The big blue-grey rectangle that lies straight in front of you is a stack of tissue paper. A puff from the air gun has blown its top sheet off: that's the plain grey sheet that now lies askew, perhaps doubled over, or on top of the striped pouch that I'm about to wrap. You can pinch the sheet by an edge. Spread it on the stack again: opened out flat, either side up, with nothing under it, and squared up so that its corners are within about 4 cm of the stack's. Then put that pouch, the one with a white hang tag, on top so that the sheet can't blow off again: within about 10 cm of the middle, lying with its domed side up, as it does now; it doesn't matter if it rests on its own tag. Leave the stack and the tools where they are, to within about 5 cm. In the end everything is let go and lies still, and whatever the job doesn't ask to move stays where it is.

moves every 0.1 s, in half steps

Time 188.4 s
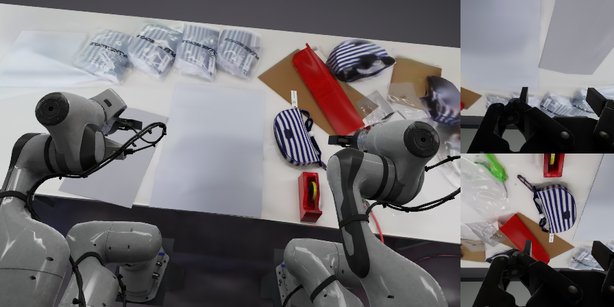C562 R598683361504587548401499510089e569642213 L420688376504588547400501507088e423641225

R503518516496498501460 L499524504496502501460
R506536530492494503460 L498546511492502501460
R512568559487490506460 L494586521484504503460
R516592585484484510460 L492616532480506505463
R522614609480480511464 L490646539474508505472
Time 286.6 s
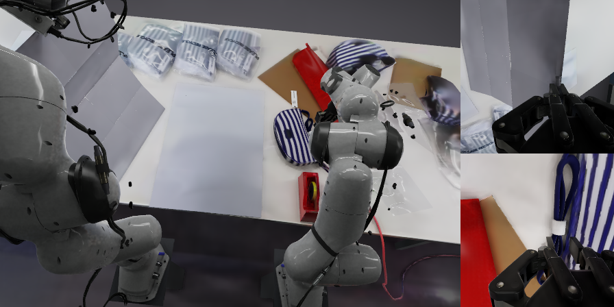C562 R611765430471595492408469474032e584648339 L378624414449583522422444528009e428615291

L569368504503502520491
L573374517503502522491
L553416518501500515491
L531458517498498507491
L508488512
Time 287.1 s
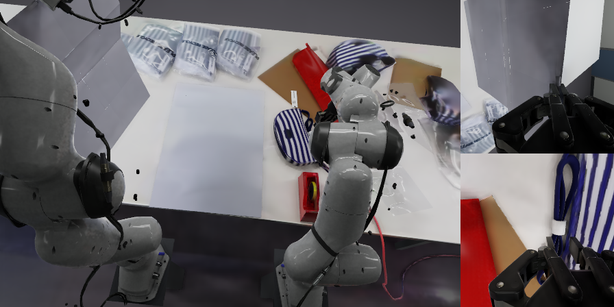C562 R611765430471595492408469474032e584648339 L389605415440576526430435528009e429615295

L498500507
hold
L503500497
L505498496
L505498496
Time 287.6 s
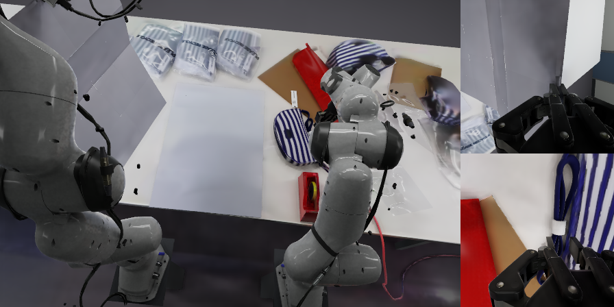C562 R611765430471595492408469474032e584648339 L388605416440577524429436528009e428616298

L504498499
hold
hold
L534476520504510507491
L566452539509520514491
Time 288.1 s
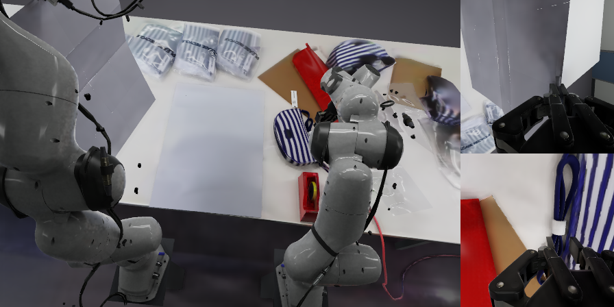C562 R611765430471595492408469474032e584648339 L390604417439576525430434529009e429616299

L600446565514536516491
L616450585517548518491
L616470600517552518491
L611486608515554518491
L610500611513552519491
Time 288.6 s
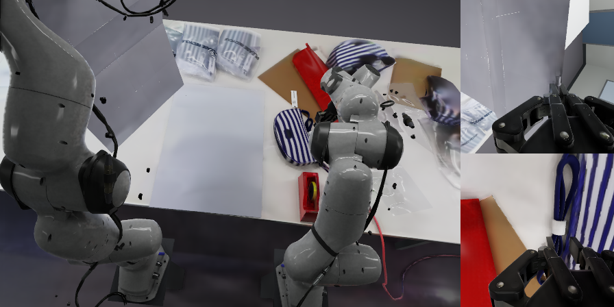C562 R611765430471595492408469474032e584648339 L411596430442567546444426537009e431616300

L610508611513552519491
L613510607513552521491
L614510605513554521491
L615512602513554521491
L615512600513552521491
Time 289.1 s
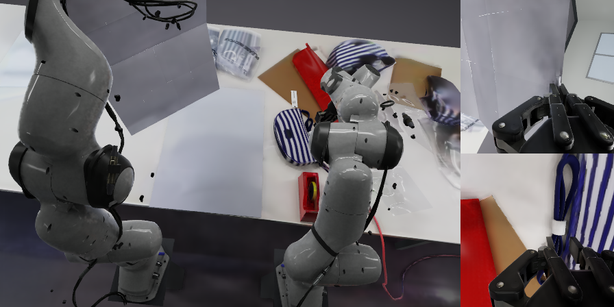C562 R611765430471595492408469474032e584648339 L436598453456556571467417545009e432617305

L611512595515548518491
L608512592516544516491
L602514588517538511491
L599512585516536509491
L598510583517534507491
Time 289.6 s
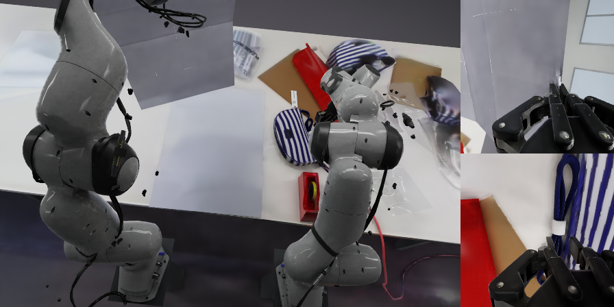C562 R611765430471595492408469474032e584648339 L456601469472546584483411543009e433620313

L599506585519534506491
L601506586519534506491
L602506588518534504491
L602506590518534504491
L602504590518534504491
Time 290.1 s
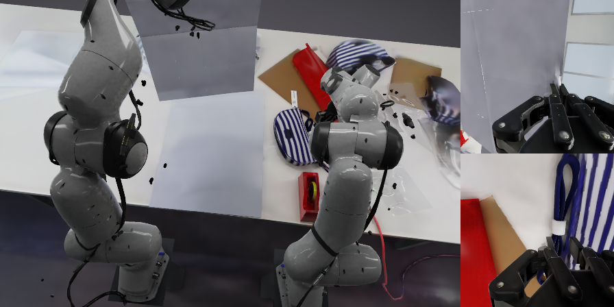C562 R611765430471595492408469474032e584648339 L475605483488537592493407537009e435626325

L597502587518532504491
L594498584518532504491
L583494575518528504491
L572492568518526502491
L557488557516520503491
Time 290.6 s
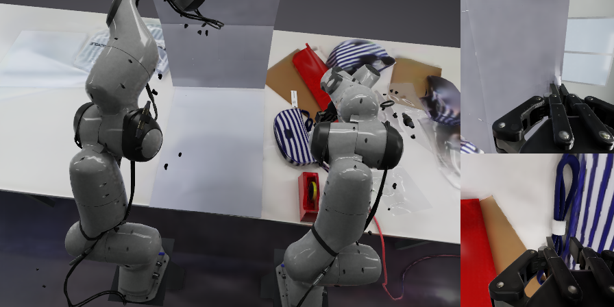C562 R611765430471595492408469474032e584648339 L491609496502530595500405530009e440636339

L545484546515518501491
L532480533513514502491
L521478525511512502491
L511478515509508501491
L507478508509506501491
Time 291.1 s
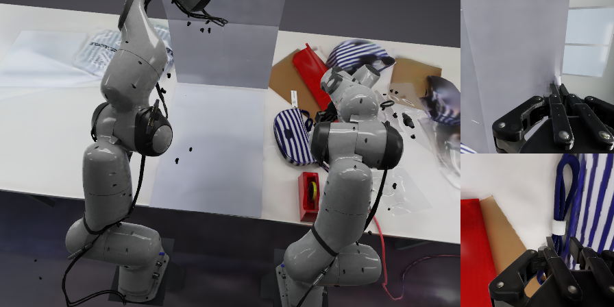C562 R611765430471595492408469474032e584648339 L496609501507527596502404527009e444644346

L506480504506506500491
L504480501507506502491
L504482499507506502491
L506484498505506502491
L504488499504504501491
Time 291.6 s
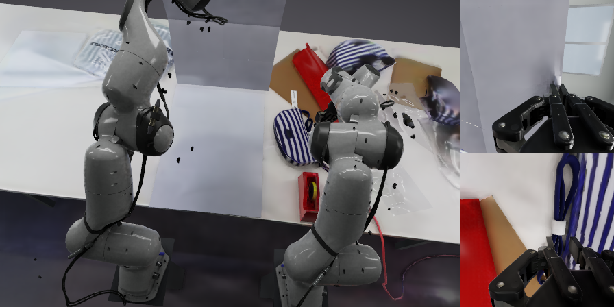C562 R611765430471595492408469474032e584648339 L497607501508525596502403525009e444645347

L500492500
hold
hold
hold
hold
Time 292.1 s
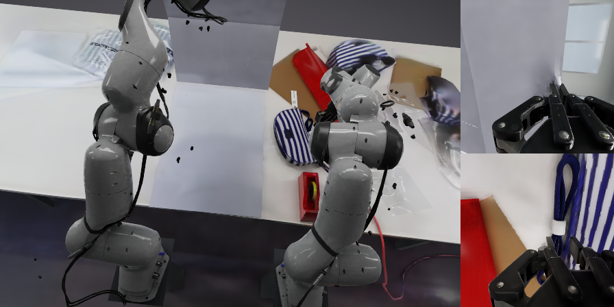C562 R611765430471595492408469474032e584648339 L497607501509524597503403524009e444645347

hold
hold
hold
hold
hold
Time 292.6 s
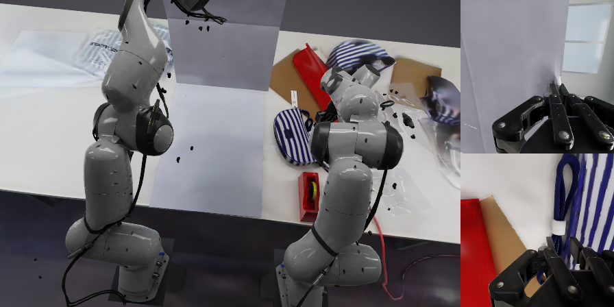C562 R611765430471595492408469474032e584648339 L496607502509524597502403524009e444645347

hold
hold
hold
hold
hold
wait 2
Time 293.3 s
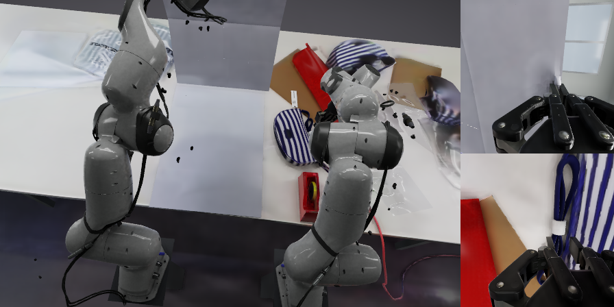C562 R611765430471595492408469474032e584648339 L497607502509524597502403524009e444645347

hold
hold
hold
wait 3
L500510506
L500518513
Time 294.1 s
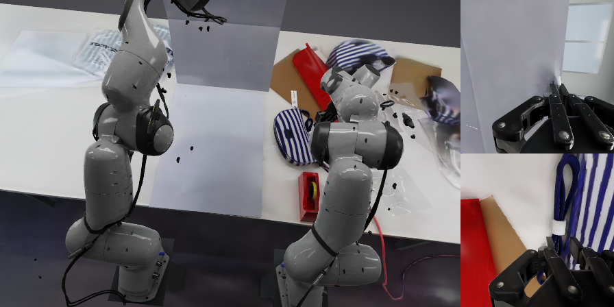C562 R611765430471595492408469474032e584648339 L497607502509524597502403524009e444645347

L501536523500498500491
L500550530500496500491
L498546501500496500491
L499532485
L495526447498496501491
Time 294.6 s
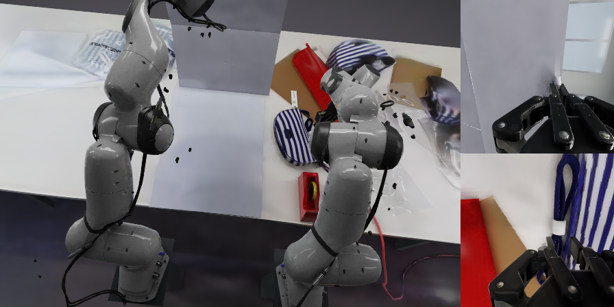C562 R611765430471595492408469474032e584648339 L498616504510525596502403525009e443645346

L482520411494494502491
L472520381492492503491
L464520356489492504491
L458524339487492505491
L457526331485492505491
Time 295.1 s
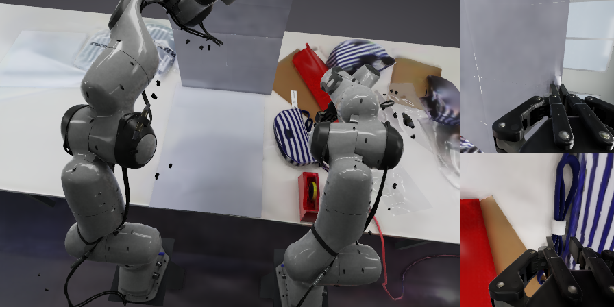C562 R611765430471595492408469474032e584648339 L499616487511529595503404529009e437629329

L458530326482492504491
L460534326482492502491
L462536327482494502491
L463556337482494504491
L465572349482494504491
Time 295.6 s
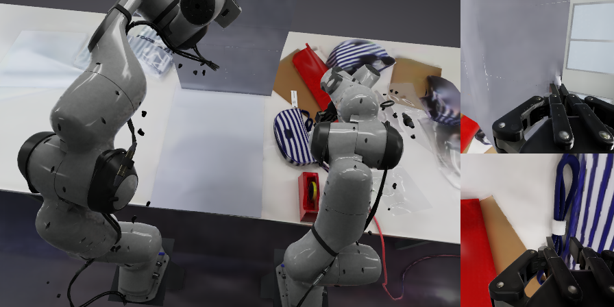C562 R611765430471595492408469474032e584648339 L496620460509539592503408539009e434617303

L466590376483494506491
L468598401485496505491
L474592422487496505491
L479582438490498501491
L484562453492498501491
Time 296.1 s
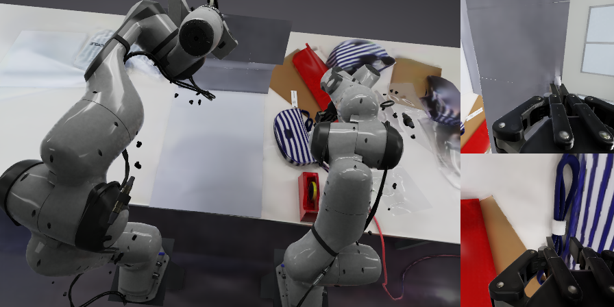C562 R611765430471595492408469474032e584648339 L493637445507548587505412548009e434615287

L488546460495498498491
L492526469
L496514476
L498502482
L498496488
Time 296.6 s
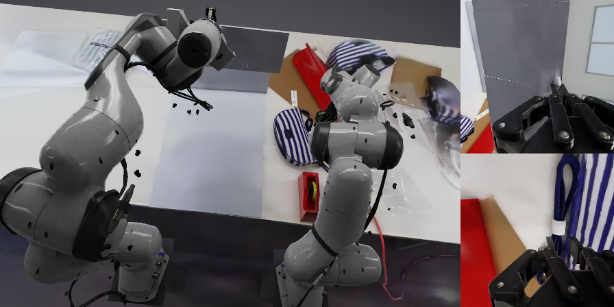C562 R611765430471595492408469474032e584648339 L491644441506550586506413550009e434615284

L499492492
L499492492
L500492494
L502492493
L502492493
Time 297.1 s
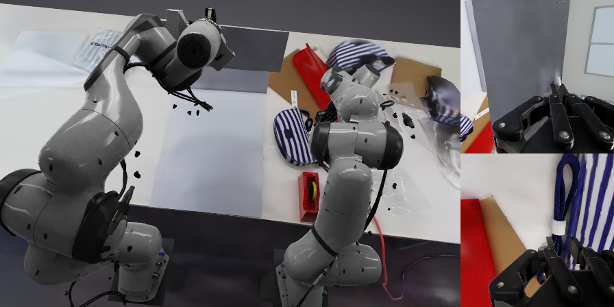C562 R611765430471595492408469474032e584648339 L491643441506550587504413549009e433615283

L502494495
L501498497
hold
hold
hold
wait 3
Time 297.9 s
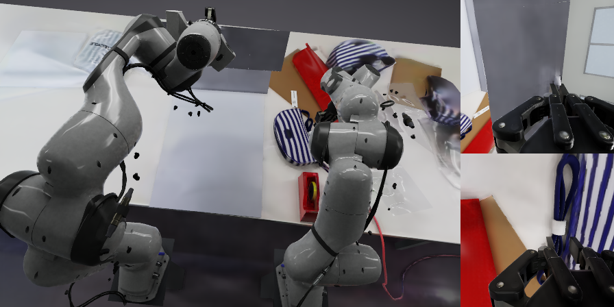C562 R611765430471595492408469474032e584648339 L491643440507549587503413549009e433615282

hold
hold
hold
hold
hold
L499502484492500501491
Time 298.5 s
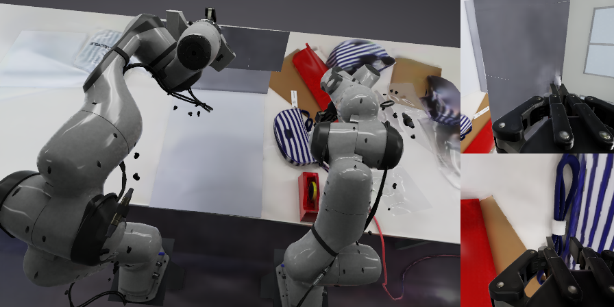C562 R611765430471595492408469474032e584648339 L491643440506549587504413549009e433615282

L497504467488500502491
L493510435478500503491
L489512406470500504491
L486522380461502505491
L484530366457502504491
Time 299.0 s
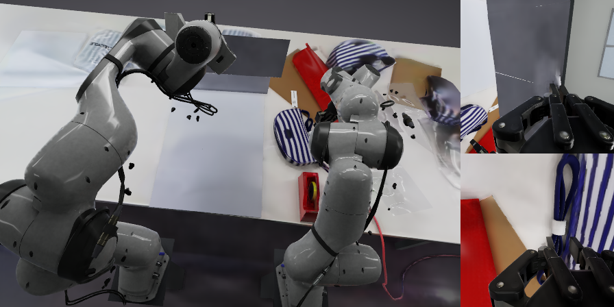C562 R611765430471595492408469474032e584648339 L491644432505559581503419559009e431615278

L484562379463504504491
L487592399472504503491
L491622423480504503491
L492640439482504502491
L495642447485504499491
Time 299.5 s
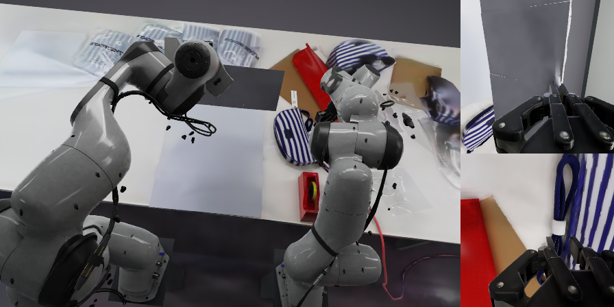C562 R611765430471595492408469474032e584648339 L489662415503572569506431572009e427617268

L498636450487502498491
L500630443484502497491
L500626437484500497491
L500620432482500498491
L499618429482500498491
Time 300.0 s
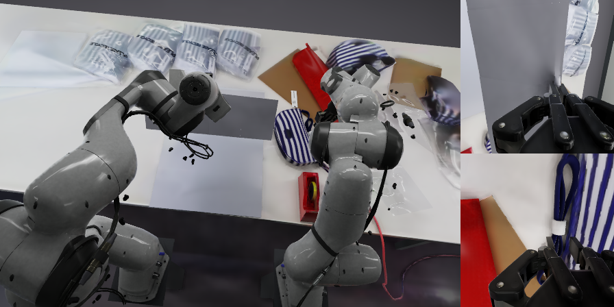C562 R611765430471595492408469474032e584648339 L488687407502579561507439579009e426617268

L499614422480500496491
L498612418480500496491
L497606412476500498491
L496602406473500496491
L495596400470500498491
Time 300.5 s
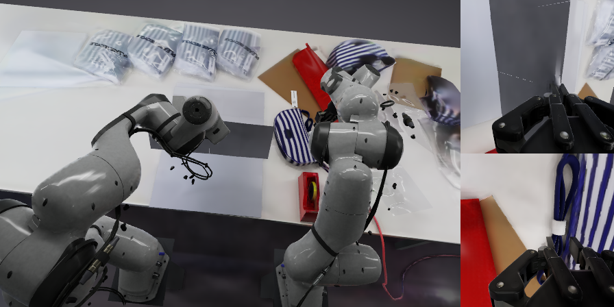C562 R611765430471595492408469474032e584648339 L487709393502587549508451587009e425617267

L492592395468500498491
L490584396468500500491
L489578398468502500491
L488566409471502501491
L489558419473502501491
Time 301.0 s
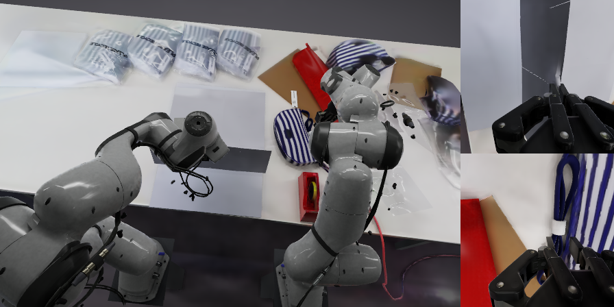C562 R611765430471595492408469474032e584648339 L486724378501594534507466594009e423617267

L492544433478502499491
L494534445482502498491
L496522457485504499491
L497512467489504499491
L499504477491502499491
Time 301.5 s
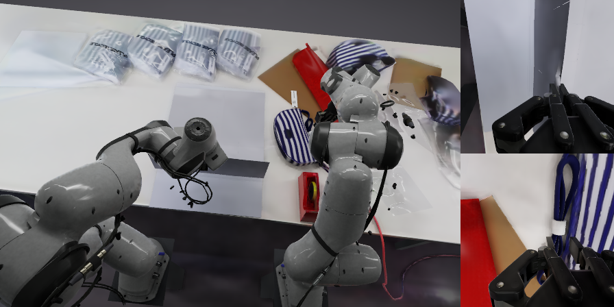C562 R611765430471595492408469474032e584648339 L485731370500597526507474596009e421617268

L500500481493502498491
L499498484493502498491
L499496485493502498491
L499496485493502498491
L501496485493502498491
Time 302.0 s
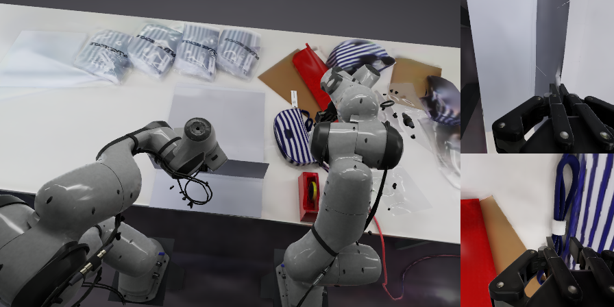C562 R611765430471595492408469474032e584648339 L485732369500597524507476597009e421617268

L501494489
L502494493
L501494497
hold
hold
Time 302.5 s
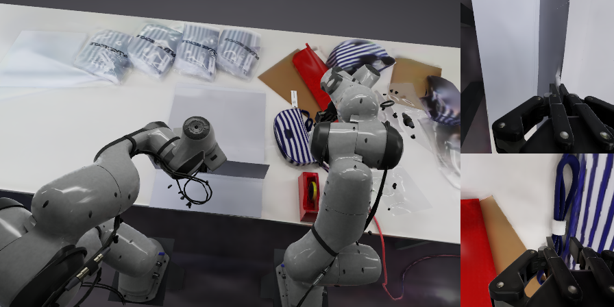C562 R611765430471595492408469474032e584648339 L485731367501597523507477597009e421617267

hold
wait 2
R497516491 L499514485496500499491
R492532484500502500500 L495528468492500501491
R485548475 L492544446485500501491
R478558474 L489558430482500502491
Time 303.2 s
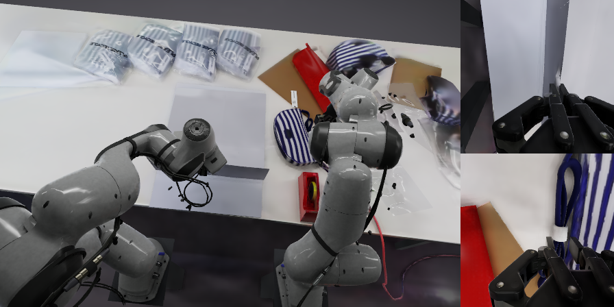C562 R611769428471595491408470476032e584649339 L485734363501598518507482598009e420617267

R478546480 L491550442485500501491
R477530487 L490552440485500501491
R477514493 L489556438484500501491
R482504498 L490546451487500500491
R485500499 L491554450487500500491
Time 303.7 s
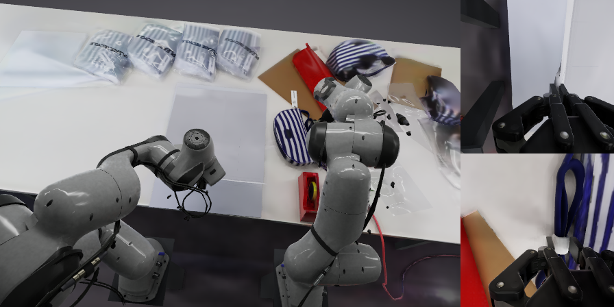C562 R608775426472595490408470476032e582649340 L484743351500600508508492599009e419617268

R487498498 L492560446487500500491
R487506498 L489574438485500501491
R486514496 L491582437485500501491
R486520496 L495584449489500499491
R489524498 L497584461491500499491
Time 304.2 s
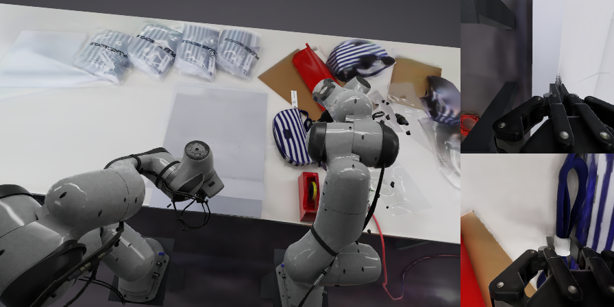C562 R607776425471595491408470476032e582649340 L482753341499600499508501600009e420616271

R491522499 L499584471494500500491
R491522499 L500580481
R493522498 L501564489497498499491
R493520498 L502556495
R493518498 L504550499
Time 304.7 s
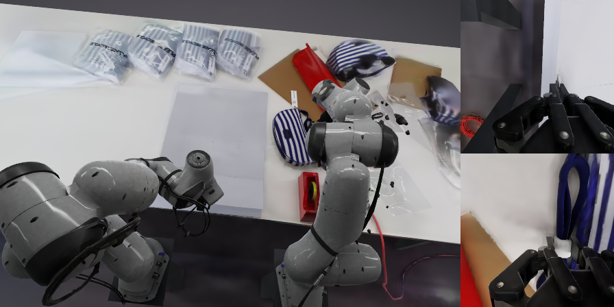C562 R607777425471595492408470476032e582649340 L481764336498600495508505600009e427615281

R496516499 L503544501
R496516499 L502540499
R496514499 L502532499
R496512499 L503528501
R497510499 L503526501
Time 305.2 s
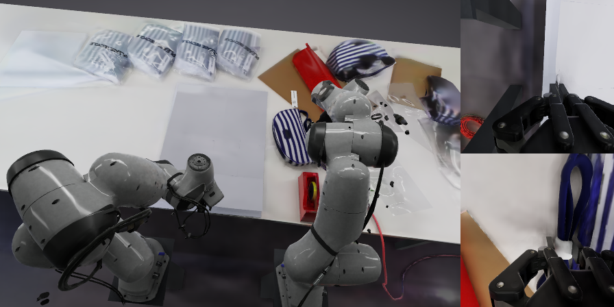C562 R606779425471595492408470475032e582650340 L481770335498600494507506600009e432615287

R499506498 L501528504
R499504498 L501528504
L501526504
L501520504
L501514504
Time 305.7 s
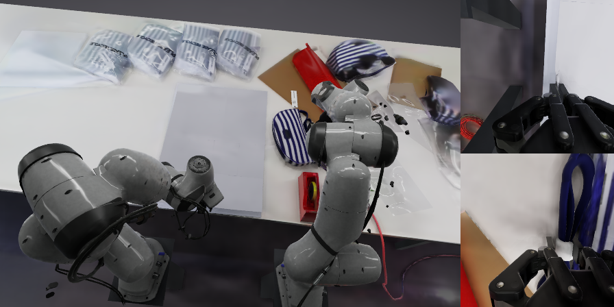C562 R606779425470595492408469475032e582650340 L481773335498600494507506600009e435615291

L504510505
L504506505
L501506504
L500504500
hold
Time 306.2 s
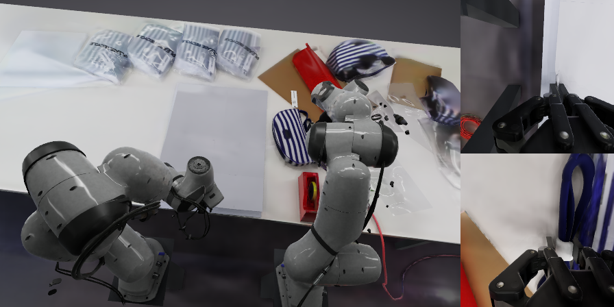C562 R606779425470595492408469475032e582650340 L482774336499600495507505600009e436616292

hold
hold
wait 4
R500502500 L501504497
R500504500 L503508497
R500504500500502500468 L505510496500500500531
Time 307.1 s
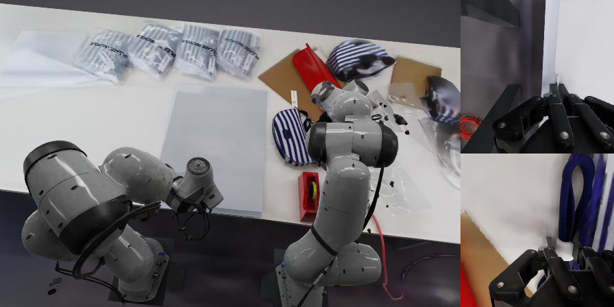C562 R606779425470595492408469475031e582650341 L482775336499600496508504600009e436616292

R500504500500502500468 L504512494498500501531
R502504499500502500471 L505510496498500501531
R506504500500502500476 L504506499498500501522
R506504500500502500477 L504486501498500501513
R506504500500502500477 L503464503500500500505
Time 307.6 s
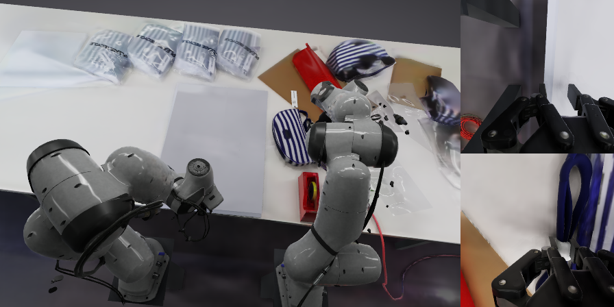C562 R605779425470595492408469475024e582650340 L482775335499600495507505600040e436616292

R506494500 L501428504
R506482500 L499396504
R506450498 L475368515500492500500
R506418498 L451354525501486497500
R506370498 L410366539505468496500
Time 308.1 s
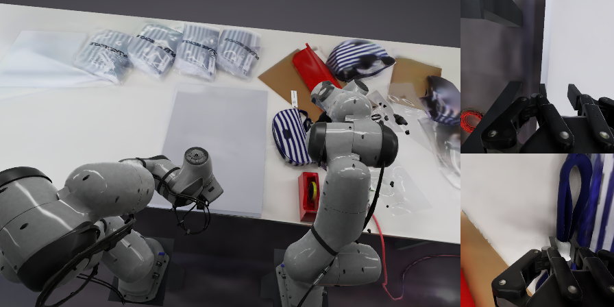C562 R605778426470595492408469475024e582649340 L481759337501600494503506600040e423616276

R506326498 L375382553509454495500
R496300495 L347402559509446497500
R489296491 L330416560510442499500
R473320488 L328424559511440501500
R461348486 L330426558511440501500
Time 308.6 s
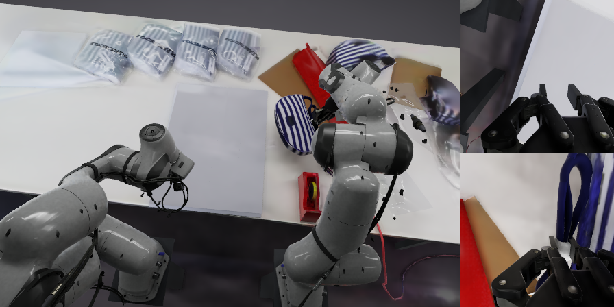C562 R603753428469595494409469475024e582639331 L457742350508600499471503596040e412623252

R458382483 L331428556509438501500
R460406482 L333428555507438502500
R472426480 L339430555505438502500
R485436480 L347430552503442503500
R495444480 L362438547499448504500
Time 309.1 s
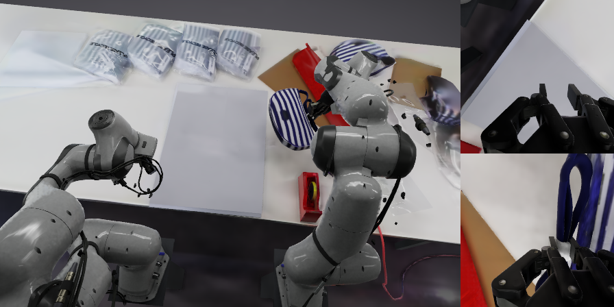C562 R596745428469595494409469474024e580635327 L432731361513599510440500580040e418628241

R502446482 L374444541498452505500
R505448484 L395456532496460506500
R505448484 L409466525494466506500
R505448484 L429478514492476507500
R505448484 L441484507490482508500
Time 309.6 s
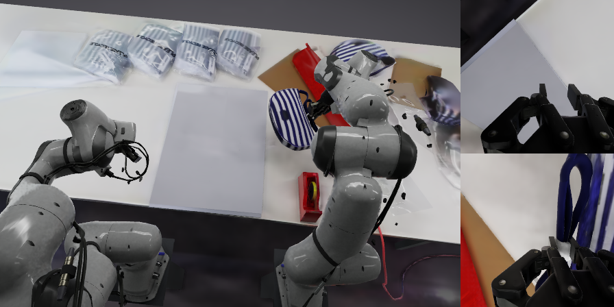C562 R596743427469595493408469475024e580634327 L419724367513598514426500567040e422627243

R504452488 L454490501490486508500
R504466492 L461492498491490510500
R501486496 L465492495491492510500
R499502498 L466494493491492510500
R500512500 L468492492492492509500
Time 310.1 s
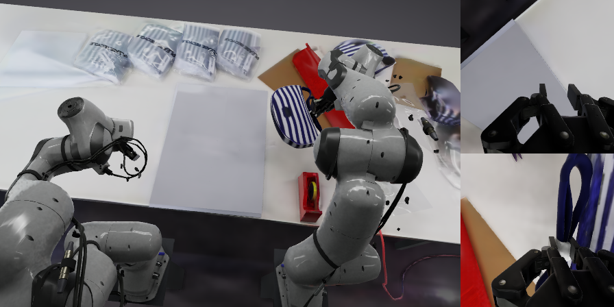C562 R596737425470595492408469476024e580632323 L417724368512598514425500566040e422626245

R501512502 L468494492492492509500
R502508506 L473494495494494508500
R504506507 L482496498496496506500
R505504509 L491498499
R503504509
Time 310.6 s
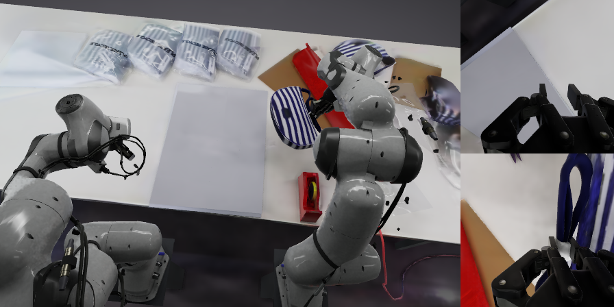C562 R596738424470595492408468476024e580632323 L413723367508599511423500563040e423626245

R503504509
R503504509
R503502509
R503500509
R503500508
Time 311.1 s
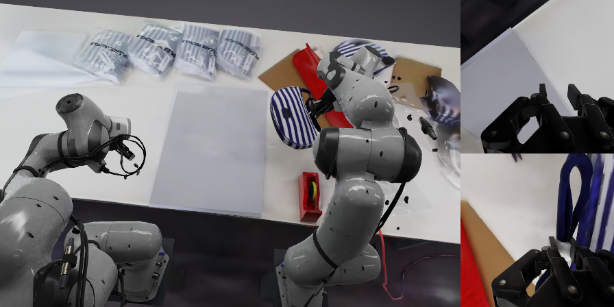C562 R596738425470595492408469476024e580632324 L413723367508599511423500563040e423625246

R502500506
hold
hold
hold
hold
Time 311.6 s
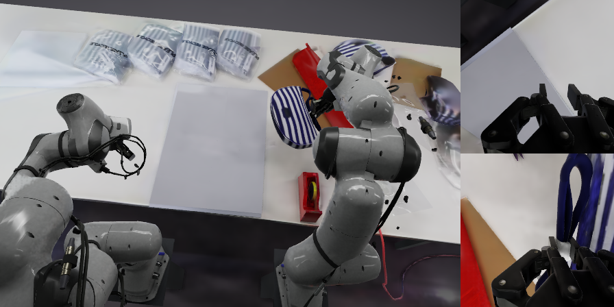C562 R597739425470595492408469476024e580633324 L413723367508599511423499564040e423625246

hold
hold
hold
hold
hold
